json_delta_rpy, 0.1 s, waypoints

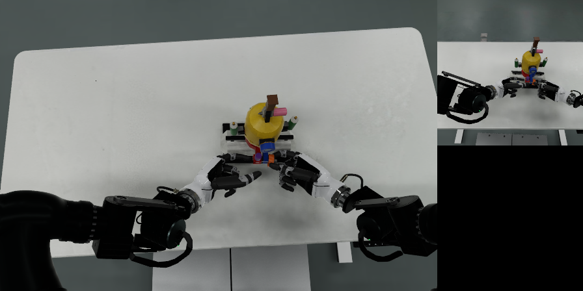R 391 -92 98, 36 87 33, 69 -1 -72, 27, tips -42 125 188, -45 173 205, -49 122 152, -69 128 142, -89 134 133. L 372 -46 130, 37 -93 4, 71 25 -66, 58, tips 37 84 198, 40 174 210, 44 111 155, 66 115 148, 87 119 142. Camera 158 27 959, 30 0 -95, 0 -100 0

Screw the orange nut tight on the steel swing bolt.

{"right": {"position": {"x": 2.0, "y": -0.1, "z": 0.9}, "rotation": {"roll": 1.0, "pitch": 11.1, "yaw": 3.0}, "grip": 0.14, "middle": {"middle_x": 0.1, "middle_y": 0.0, "middle_z": -0.1}, "ring": {"ring_x": 0.0, "ring_y": 0.0, "ring_z": -0.1}, "little": {"little_x": 0.0, "little_y": 0.0, "little_z": -0.1}}, "left": {"position": {"x": -0.1, "y": 0.0, "z": 0.0}, "rotation": {"roll": 0.5, "pitch": 0.1, "yaw": -0.5}, "grip": 0.61, "thumb": {"thumb_x": 0.1, "thumb_y": 1.6, "thumb_z": 0.1}, "index": {"index_x": 0.1, "index_y": -1.6, "index_z": 0.2}}}
